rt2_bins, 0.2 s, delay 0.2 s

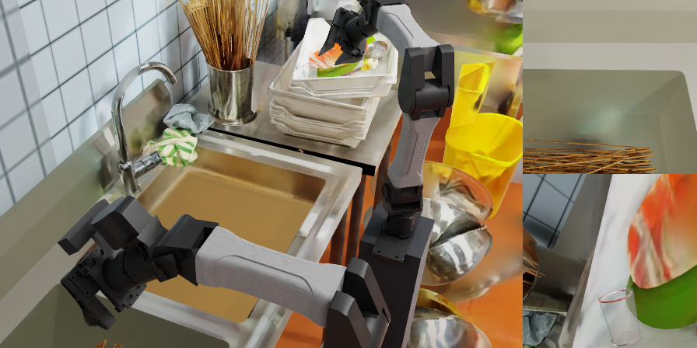R 281 -565 526, 66 -39 -64, -75 -40 -53, 48. L 338 311 497, 76 1 -65, 2 -100 0, 72. Camera -166 816 1287, 33 -71 -62, -91 -42 0

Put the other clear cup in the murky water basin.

0 138 122 115 128 126 137 89 128 128 128 128 128 128 3
